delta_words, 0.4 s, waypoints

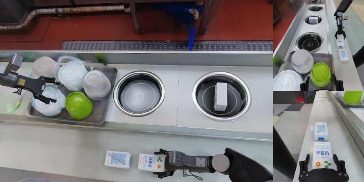R -58 907 156, -90 42 11, 12 0 99, 69. L -433 684 399, 73 68 -3, -5 1 -100, 70. Camera 961, -14 87 48, 99 16 0

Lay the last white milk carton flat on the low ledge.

R right 1 up 116 away 6 cw 1 open 1 L right 0 tipaway 0 open 1
